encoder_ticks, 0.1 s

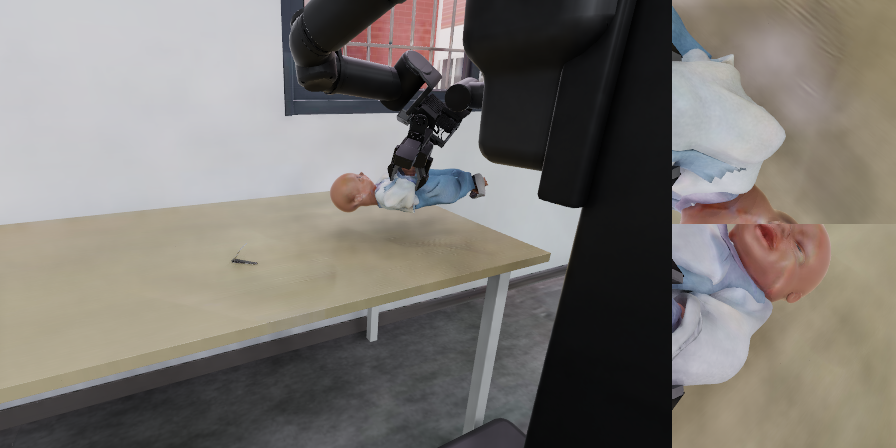R joints -45 -34 48 -77 -41 61 41, 508 -124 151, 8 64 -76, 70 -58 -41, 66. L joints -67 15 -94 -97 -70 -51 -65, 383 -44 156, 44 -10 -89, 72 63 28, 65. Camera -426 569 388, 84 -42 -34, -44 -90 1
1530,1664,2598,1169,1582,2741,2518,66,1281,2223,978,941,1248,1469,1306,65

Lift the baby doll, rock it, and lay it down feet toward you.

1606,1662,2476,1096,1498,2811,2370,31,1241,2260,984,911,1155,1406,1447,27
